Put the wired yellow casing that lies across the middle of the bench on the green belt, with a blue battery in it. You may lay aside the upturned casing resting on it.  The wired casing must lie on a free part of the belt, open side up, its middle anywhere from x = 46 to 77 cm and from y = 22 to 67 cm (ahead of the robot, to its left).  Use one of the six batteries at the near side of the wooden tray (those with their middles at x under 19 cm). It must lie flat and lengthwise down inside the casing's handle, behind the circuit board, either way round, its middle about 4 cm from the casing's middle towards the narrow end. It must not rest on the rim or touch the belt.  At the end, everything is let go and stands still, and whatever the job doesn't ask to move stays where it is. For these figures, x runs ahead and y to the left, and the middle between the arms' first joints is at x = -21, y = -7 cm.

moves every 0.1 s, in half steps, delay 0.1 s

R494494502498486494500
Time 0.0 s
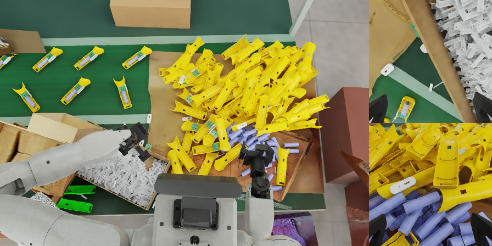C568 R571819354507535594600500493089e553809196 L443822358500596528424518438089e353740289

R490484505497472486500
R488478505497464480500
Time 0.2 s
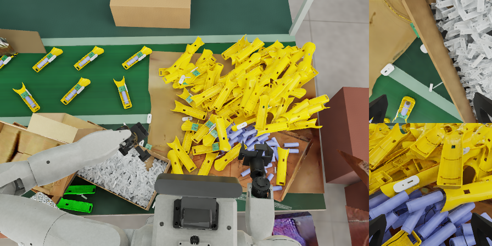C568 R569819354501536593600499499089e556809196 L443822358500596528424518438089e353740289

R496476504499468480500
R492472506499466482500
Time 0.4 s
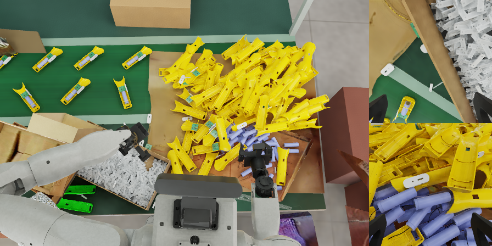C568 R567818354492538592599493512089e566808196 L443822358500596528424518438089e353740289

R492476506497470484500
R492474508497468482500
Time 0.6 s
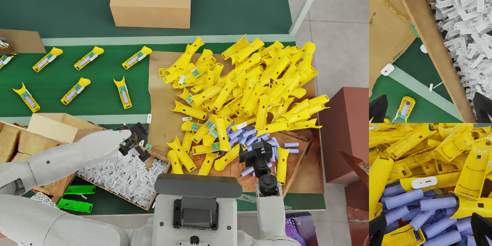C568 R566817354483540590597489523089e575807197 L443822358500596528424518438089e353740289

R490474509499466482500
R488472509499462480500
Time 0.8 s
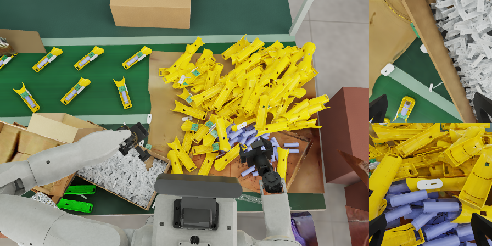C568 R565816355475542587593484534089e584806200 L443822358500596528424518438089e353740289

R490474507499466480500
R488474509499464480500
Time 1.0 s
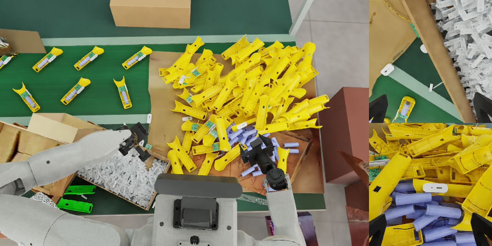C568 R564814355467545583587480546089e594804203 L443822358500596528424518438089e353740289

R490476507499466482500
R488474509499462480500
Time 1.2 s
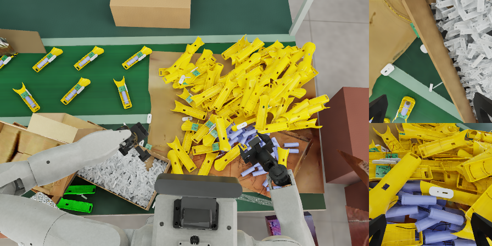C568 R562812355459548578579476556089e603801207 L443822358500596528424518438089e353740289

R492478508499466480500
R489478511499460478500
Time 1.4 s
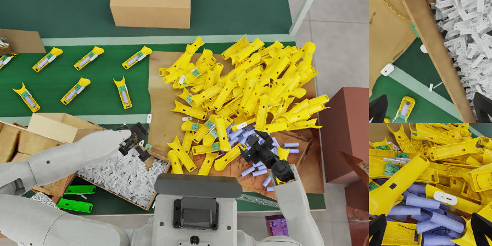C568 R560810355453551572570472566089e611798212 L443822358500596528424518438089e353740289

R493476510501466482500
R491476513501460478500
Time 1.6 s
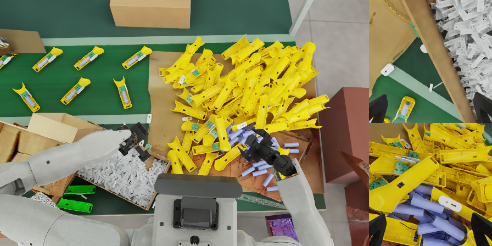C568 R558809355447555564558469575089e619794217 L443822358500596528424518438089e353740289

R493480510501468482500
R491480513503462478500
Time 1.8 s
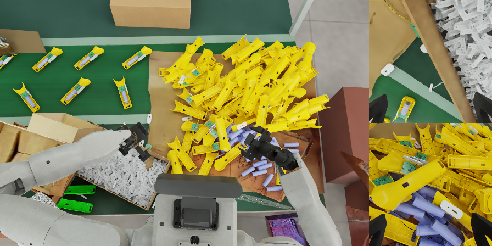C568 R557809355442559556546467582089e625790223 L443822358500596528424518438089e353740289

R497478514505468482500
R491482511503464480500
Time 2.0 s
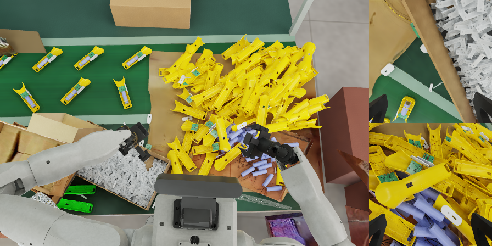C568 R555808356439563549534464587089e630787229 L443822358500596528424518438089e353740289

R497478514505468482500
R491480515505466480494
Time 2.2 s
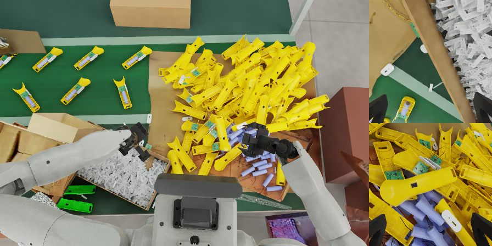C568 R554807356438566541521463591089e633784235 L443822358500596528424518438089e353740289

R495482516507468482494
R491480519507466482500
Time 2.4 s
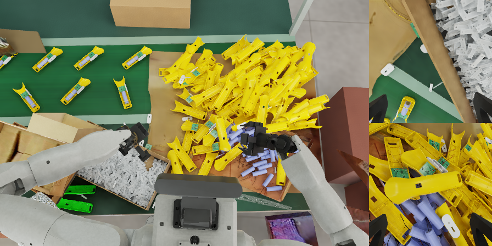C568 R553807356437570534507461592085e636781241 L443822358500596528424518438089e353740289

R493482516505466482500
R489482517507464480500
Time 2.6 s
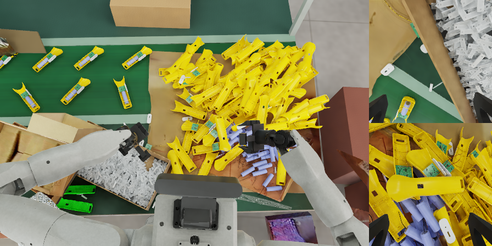C568 R552807356438574527493461592083e637779247 L443822358500596528424518438089e353740289

R493480518509468483500
R491482519509464481500
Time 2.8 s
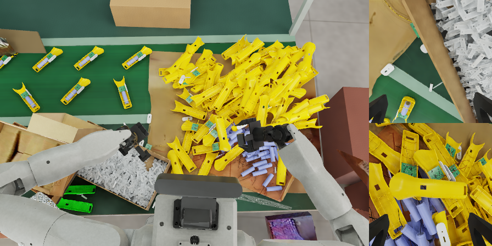C568 R551806357440577520479461590083e637779252 L443822358500596528424518438089e353740289

R491488515509468483500
R485490517511460481490
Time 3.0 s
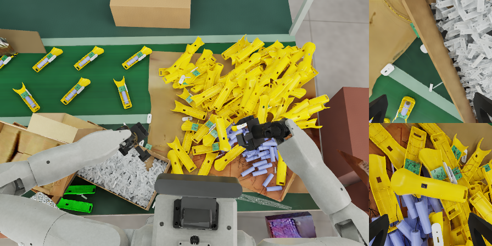C568 R551806357443581514466461586083e637778257 L443822358500596528424518438089e353740289

R485488515509466485490
R481488519511456477495
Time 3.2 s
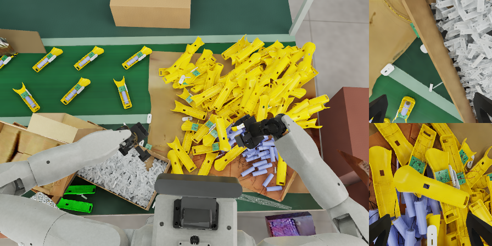C568 R550807358447584508452462579076e636778262 L443822358500596528424518438089e353740289

R477492521516442471494
R471496524518428467494
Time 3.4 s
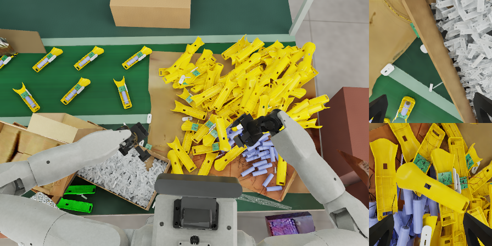C568 R549807358453588503438465570072e634778268 L443822358500596528424518438089e353740289

R466492528520426469490e474478598
R468492530522426469494e480464595
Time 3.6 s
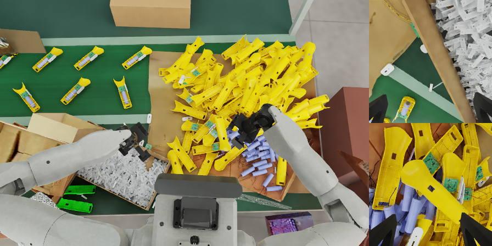C568 R546809359463593497420470552066e631778275 L443822358500596528424518438089e353740289

R476500527522422465490e481460593
R480504531524416459494e475460594
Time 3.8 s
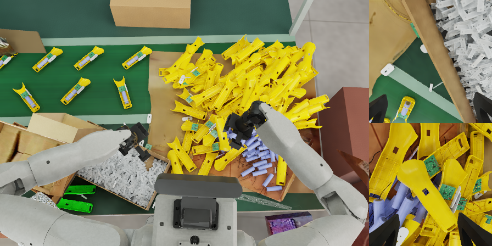C568 R544810360471596494409474533060e629775282 L443822358500596528424518438089e353740289

R474518532522422463492e471470582
R470532528520430469500e472478568
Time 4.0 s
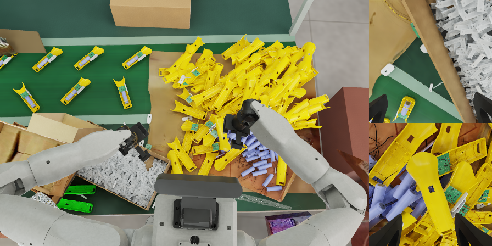C568 R544812361484599494402485510054e628773288 L443822358500596528424518438089e353740289

R477536521513460483500
R489530515506490496500
